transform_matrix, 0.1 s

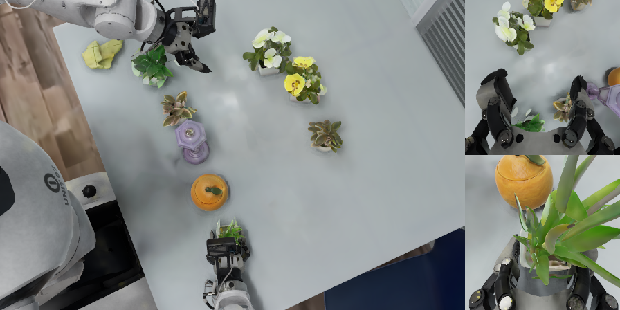R 365 -155 28, 28 87 -41, 95 -31 0, 68. L 494 239 240, 65 -31 -70, -42 -91 0, 86. Camera 348 -233 1191, 10 22 -97, 91 -41 0
right matrix: 0.129 0.951 0.280 0.365 0.389 -0.309 0.868 -0.155 0.912 -0.003 -0.410 0.028; gripper: 0.068
left matrix: 0.632 -0.424 0.649 0.494 -0.293 -0.906 -0.307 0.239 0.718 0.004 -0.696 0.240; gripper: 0.086

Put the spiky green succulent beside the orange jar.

right matrix: 0.125 0.951 0.284 0.366 0.383 -0.310 0.870 -0.155 0.915 0.000 -0.403 0.031; gripper: 0.072
left gripper: 0.085
